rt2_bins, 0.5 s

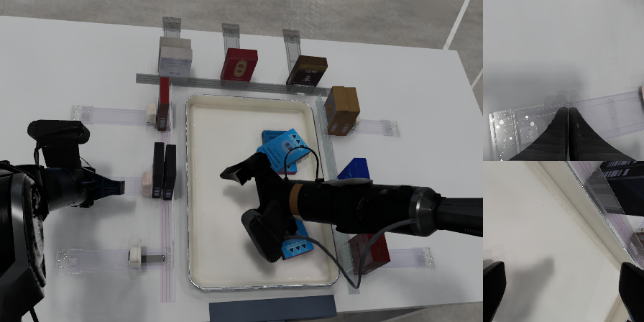R 269 36 61, 39 51 -77, 56 53 64, 82. L 310 266 17, 45 -31 -84, -16 -95 27, 0. Camera -8 199 719, 45 -23 -87, -9 -97 21

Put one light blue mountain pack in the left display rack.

0 116 106 129 69 114 169 46 128 128 128 128 128 128 255
